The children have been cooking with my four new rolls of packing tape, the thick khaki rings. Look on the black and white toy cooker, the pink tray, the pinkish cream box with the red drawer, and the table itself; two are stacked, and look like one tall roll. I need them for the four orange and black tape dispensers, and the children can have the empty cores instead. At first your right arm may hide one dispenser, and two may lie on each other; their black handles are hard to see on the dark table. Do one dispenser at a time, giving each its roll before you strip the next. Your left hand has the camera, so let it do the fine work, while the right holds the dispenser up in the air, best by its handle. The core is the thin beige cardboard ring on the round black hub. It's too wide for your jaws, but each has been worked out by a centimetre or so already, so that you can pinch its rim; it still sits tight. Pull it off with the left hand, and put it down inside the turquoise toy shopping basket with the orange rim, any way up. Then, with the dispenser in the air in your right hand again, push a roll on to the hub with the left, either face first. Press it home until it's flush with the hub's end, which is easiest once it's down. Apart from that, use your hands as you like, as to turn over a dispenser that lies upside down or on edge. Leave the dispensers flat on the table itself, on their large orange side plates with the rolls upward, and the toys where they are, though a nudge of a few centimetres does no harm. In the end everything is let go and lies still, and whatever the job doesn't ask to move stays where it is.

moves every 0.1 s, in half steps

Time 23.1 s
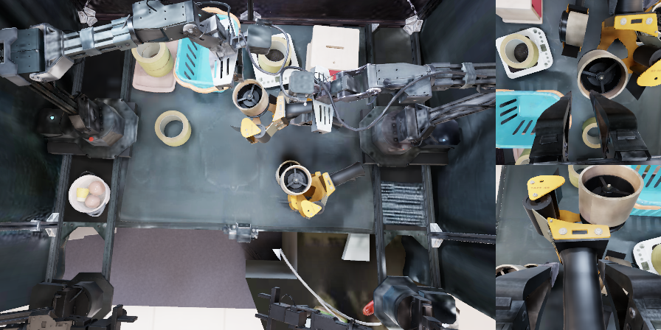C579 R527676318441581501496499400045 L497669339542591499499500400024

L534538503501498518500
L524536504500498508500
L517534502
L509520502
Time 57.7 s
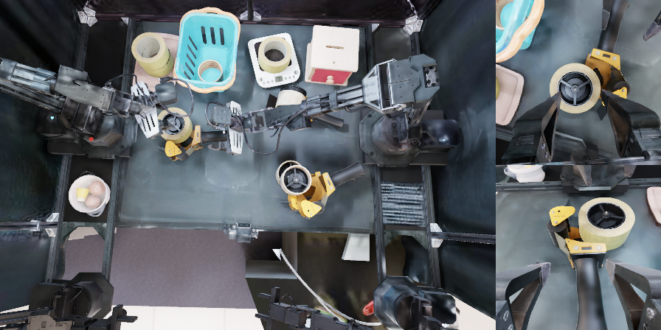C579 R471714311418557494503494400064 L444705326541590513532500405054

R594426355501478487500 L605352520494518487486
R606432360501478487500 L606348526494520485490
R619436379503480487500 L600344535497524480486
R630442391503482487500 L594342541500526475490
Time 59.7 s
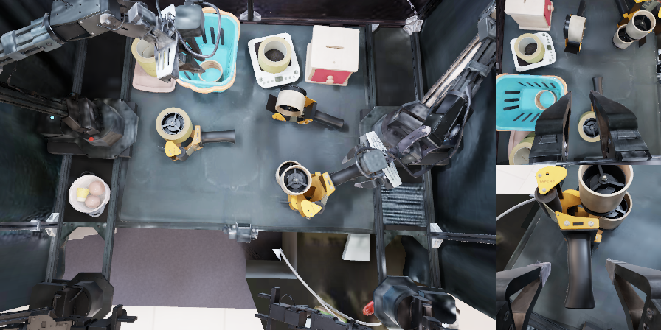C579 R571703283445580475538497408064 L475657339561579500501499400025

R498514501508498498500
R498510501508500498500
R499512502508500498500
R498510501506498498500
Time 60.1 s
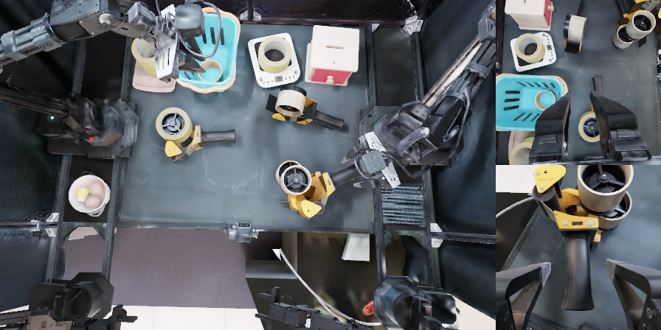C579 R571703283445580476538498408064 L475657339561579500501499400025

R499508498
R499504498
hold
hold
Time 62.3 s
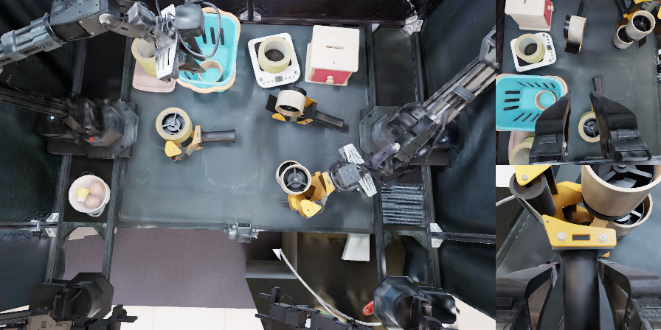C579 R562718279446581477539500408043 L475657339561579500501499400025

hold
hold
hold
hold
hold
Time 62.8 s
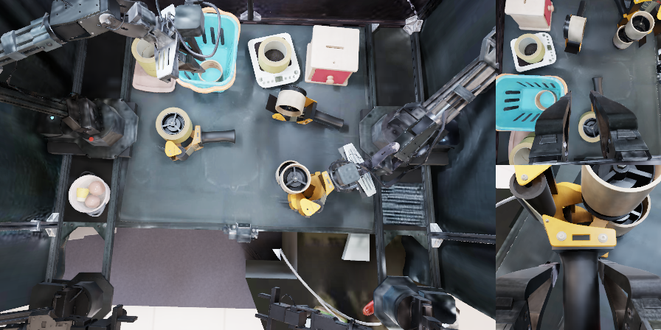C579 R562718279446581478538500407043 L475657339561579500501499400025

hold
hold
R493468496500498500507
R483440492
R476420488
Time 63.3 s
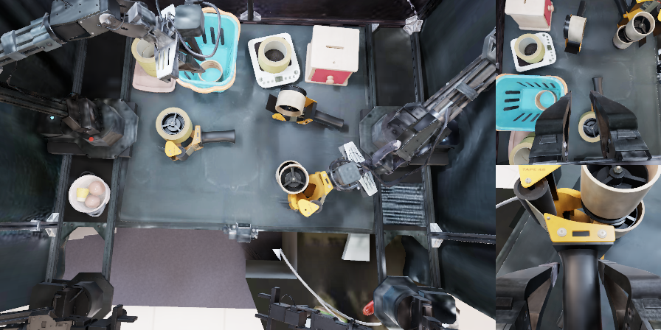C579 R561713279447582478539501408043 L475657339561579500501499400025

R476420486496504501500
R482434488
R487446489
R489442490498500501490
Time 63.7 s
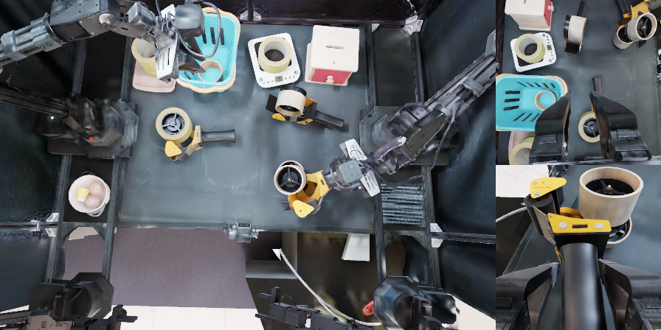C579 R558703279447582479537500407044 L475657339561579500501499400025

R491438490
R480406501496504501490
R466378511496508501490
R428392550496522501490
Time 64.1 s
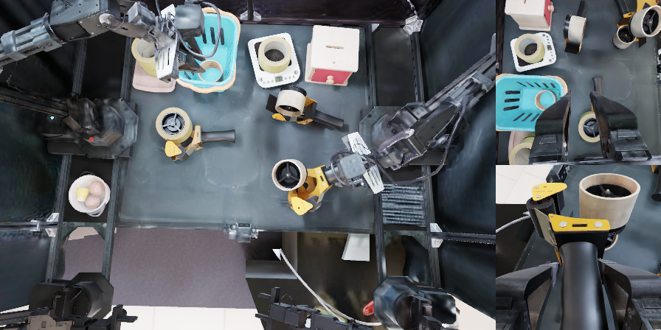C579 R554689281447582481534501406043 L475657339561579500501499400025

R399418581496534501490
R387446613496540501490 L527510499500502508500
R390456622494540502490 L556520500500504515500
R408460622495536503490 L584536496499504521500
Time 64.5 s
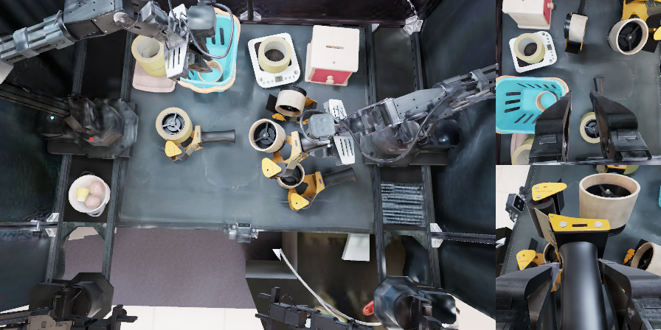C579 R537681301444583494510500401043 L480659340557582499500499400025

R419460617495532505490 L597548493500506523500
R443466588496522507490 L582542489501506518500
R459472563498514507490 L561532490500504515500
R474478526498504507490 L531514492500500506500
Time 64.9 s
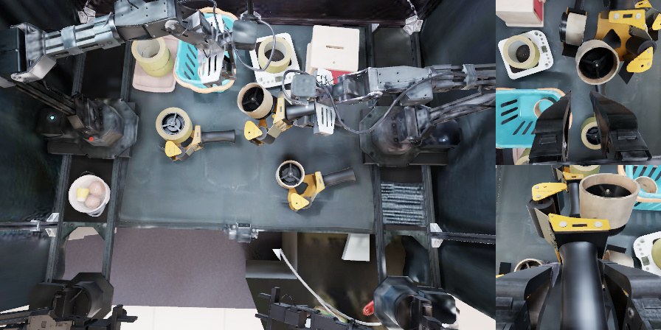C579 R529678318443582502496500400043 L493667340547588498497499400025

R482480503 L515504494
R488482493497496505490 L504496493
R487482491499496504490 L502494493
R488484493 L502494493
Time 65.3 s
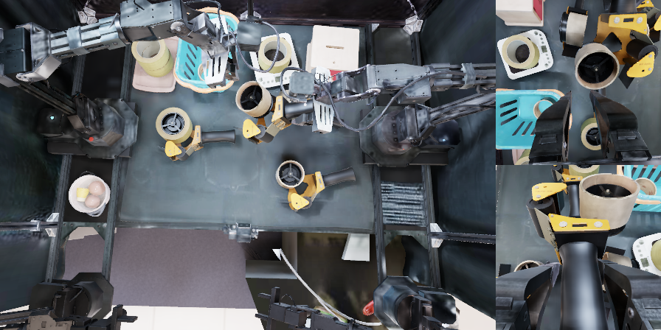C579 R528678319443582502496499400043 L494668340546589498498499400025

R488484495 L502494493
R492488494 L500496494
R497492495 L499498498
R498498494 L501496498
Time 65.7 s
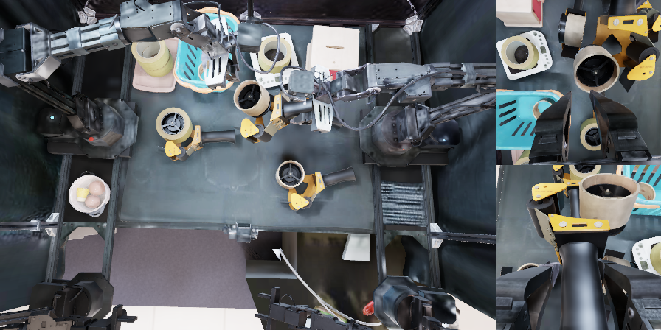C579 R527676318442581501496499400043 L494667339547588498497499400025

hold
hold
hold
hold
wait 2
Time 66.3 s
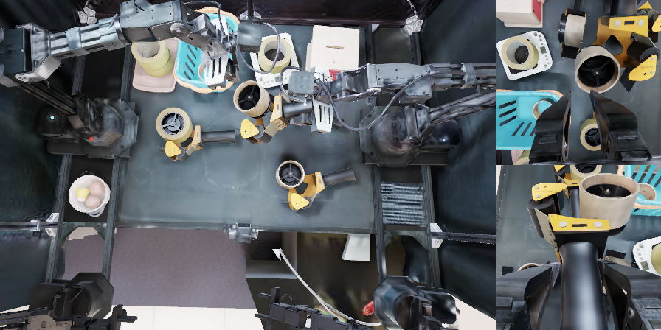C579 R527676318442581501497499400043 L494667339547588498498499400025

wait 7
L514520505501500498500
L529540509505498495500
L533558508
L531564506
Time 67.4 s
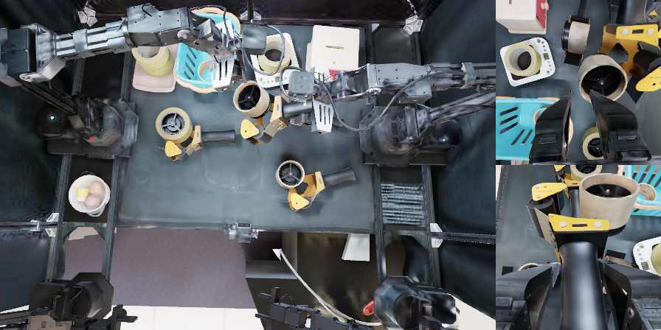C579 R527676318442581501497499400043 L499671340550586500499501400025

L521560503
L518552504
L508536500
L502524501
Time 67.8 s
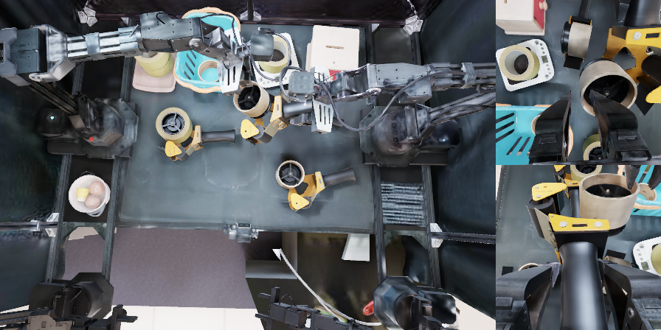C579 R527676318442581501497499400043 L502677340551586501499501400025

L498516499
L494518502
L494518502
L496516499
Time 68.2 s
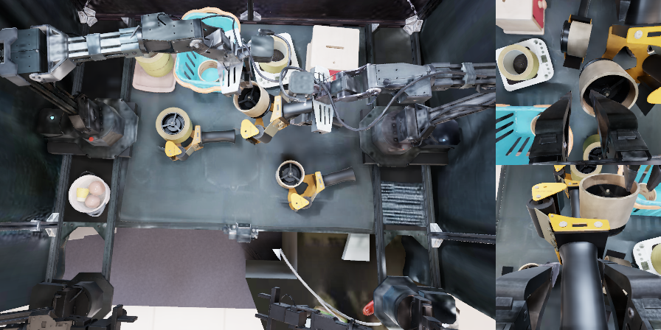C579 R527676318442581501497499400043 L502678340550587500499501400025

L496512501
L498506501
hold
hold
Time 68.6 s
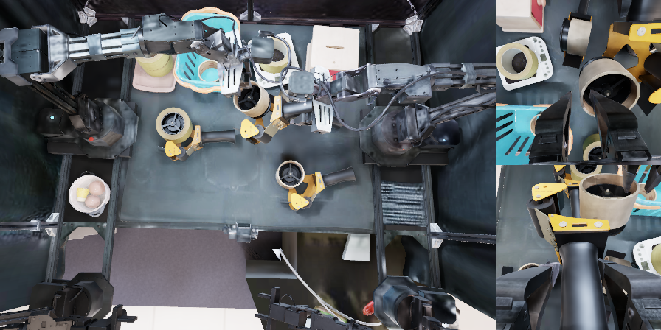C579 R527676318442581501497499400043 L502679340549587500499501400025

hold
L500500500500500500475
L498500501501502502475
L498496501496504501488
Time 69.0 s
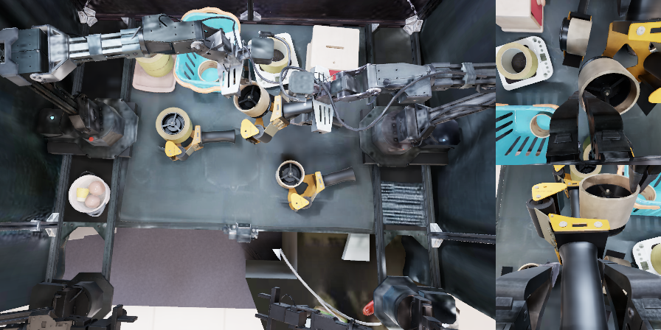C579 R527676318442581501497499400043 L502679340549587500498501400004

L497494503490506501500
L499492504484510500500
L501492510481510499500
L500490506489504499497
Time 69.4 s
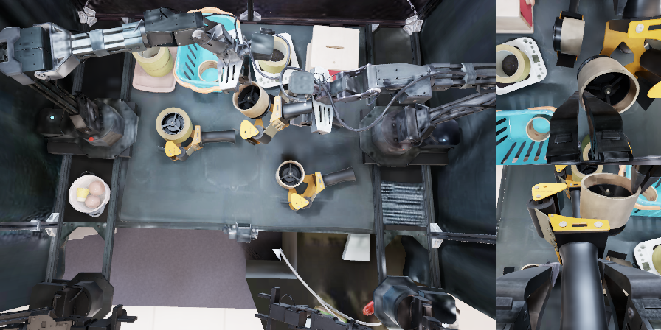C579 R527676317441581501497498400043 L502679340548587490493493400004

L497482505499498498497
L494476502518490499497
L489470499531482498497
L488468495532486498497
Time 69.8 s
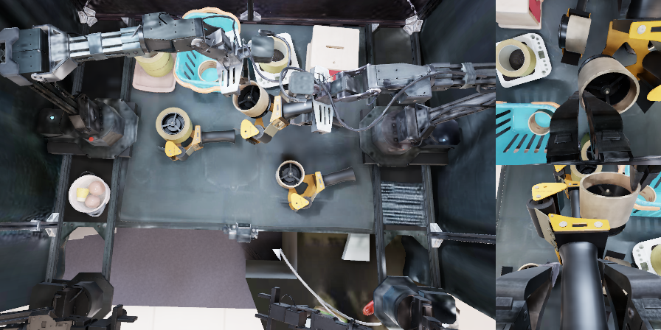C579 R527676318441581501497499400043 L501679340547588499499499400004

L488468495528488497497
L490470501515496496497
L489476505503502495497
L492482508484510496497
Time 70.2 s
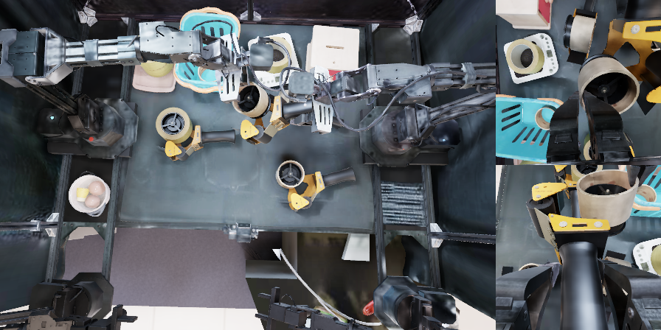C579 R527676318441581501497499400043 L500677338547588508501509400004

L495484512470516498497
L493482514470514498497
L494482510477510498497
L493476504491502498497
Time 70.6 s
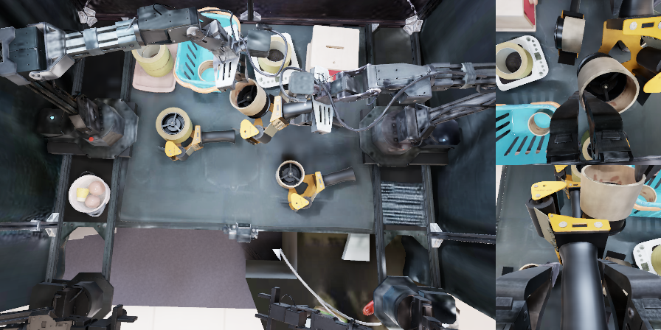C579 R527676318441581501497499400043 L500676340548587492494494400004

L490472503504496499497
L486464502512492497497
L483454498515492496497
L477448500512496497497
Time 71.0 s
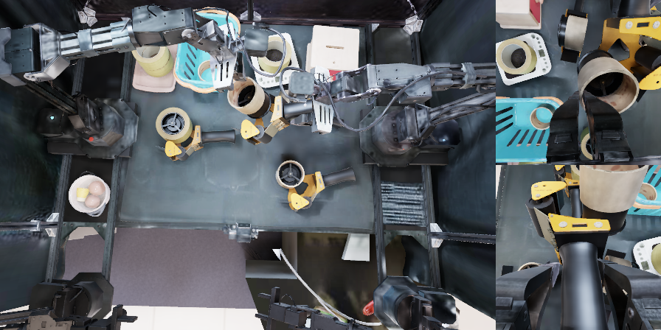C579 R527676318442581501497499400043 L498673340547588498498499400004

L475444500507498496497
L475444500
L480444501502500493497
L489458499
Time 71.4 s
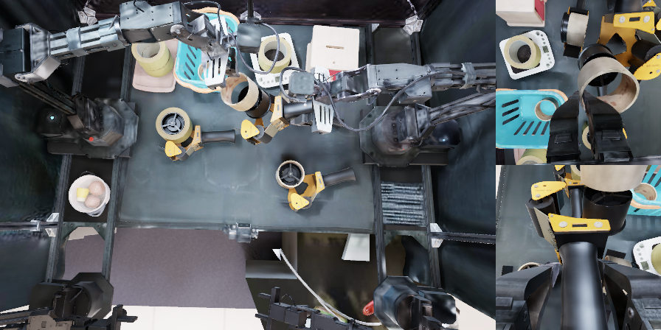C579 R527676318442581501497499400043 L494667340547588500498501400004

L496468501
L499474502
L499476502
L499482502
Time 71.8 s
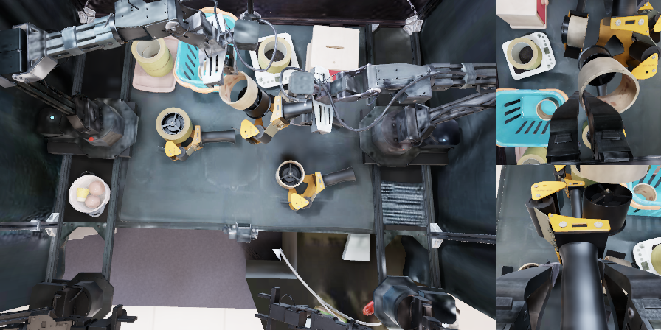C579 R527676318442581501497499400043 L493665340548588500498502400004

L501490502
L501494502
hold
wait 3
L500474506497492503497
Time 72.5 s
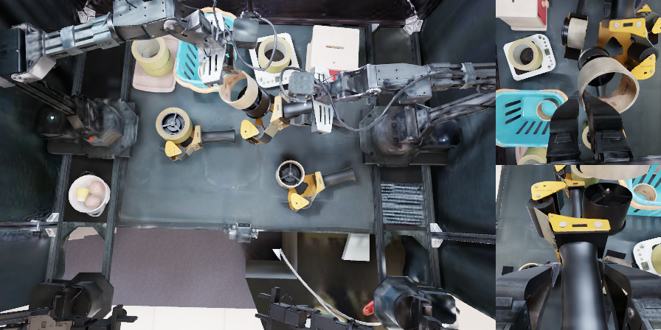C579 R527676318442581501497499400043 L493663339549587500498501400004

L498448515493484504497
L492478541478448510497
L484520566465418516497
L480548582460400519497
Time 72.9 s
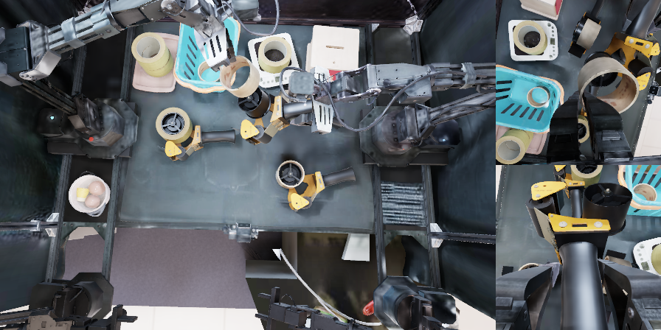C579 R527676318442581501497499400043 L491659346545589503532487406004

L477554585460398519497
L472554582463396518497
L469554579465396517497
L466552575467396517497
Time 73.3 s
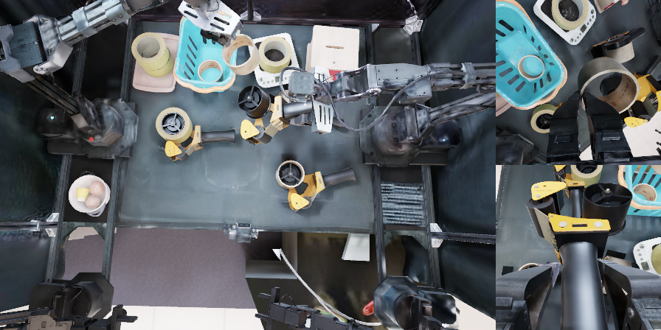C579 R527676318442581501497499400043 L486666360533594506583474451004

L461554572467394517497
L457554571469394516497
L453556572472394518497
L448556568474394519497
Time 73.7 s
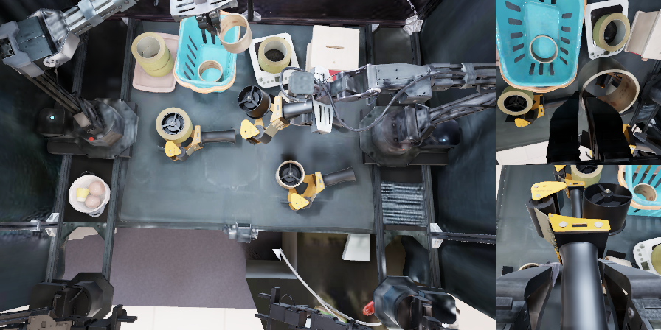C579 R527676318442581501497499400043 L479672372522597507596477518004

L445558564476392519497
L442556561478392520497
L439556560478392520497
L439572551480400520497
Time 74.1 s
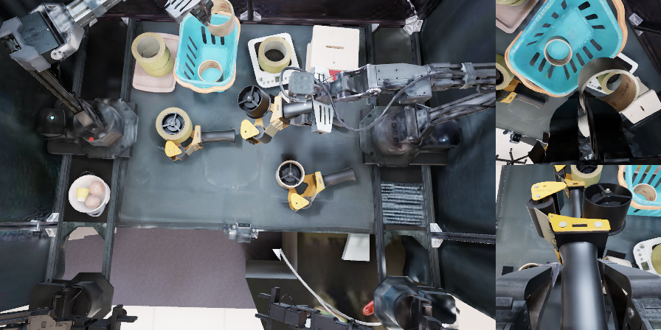C579 R527676318442581501497499400043 L471678383511599505563489577004

L442590546484408519497
L461622525490446515497
L477644508495478512497
L486660495496494509497
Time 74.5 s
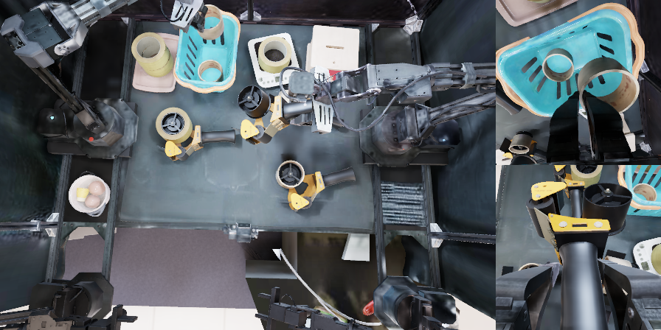C579 R527676318442581501497499400043 L466696388505600503537495593004

L488662493496498507497
L488648487496500507497
L487636481496500507497
L488610476496500507497
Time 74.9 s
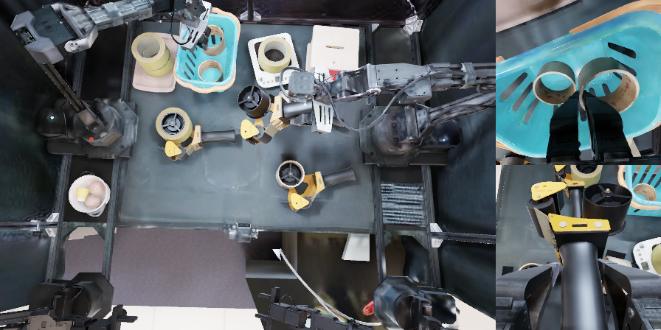C579 R527676318442581501497499400043 L465717387505600503536495593004

L488590472496500507497
L489558474496500507497
L488538478496500507497
L488524485496500507497
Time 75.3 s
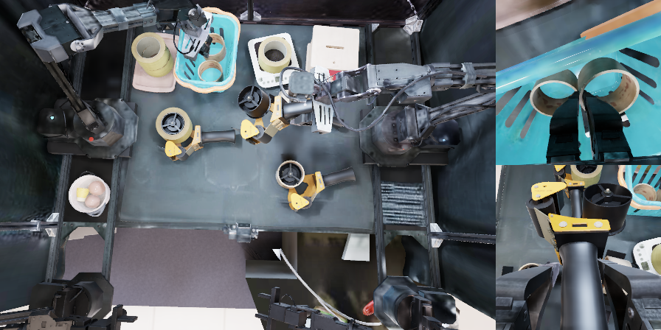C579 R527676318442581501497499400043 L465724386505600503536495593004

L486524485496500507497
L486522485496500507517
L488522485496502507517
L491516488497502505513
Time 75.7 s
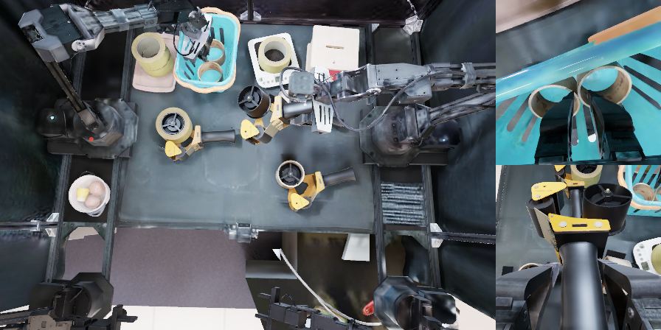C579 R527676318442581501497499400043 L464726385503600502536497593018

L494510491
L495504497
hold
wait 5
L500460500
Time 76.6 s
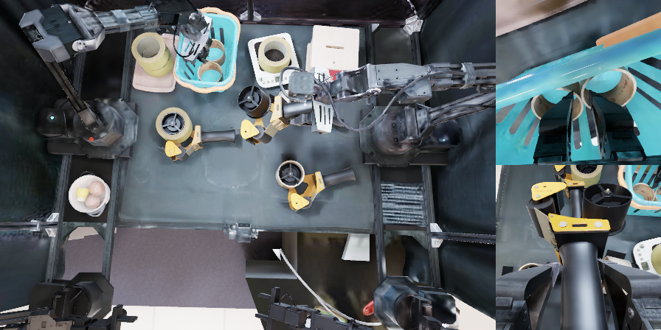C579 R527676318442581501497499400043 L463727384502600501536499593019

L500420500
L487366512502514499500
L474332526503530497500
L437366542503560497505
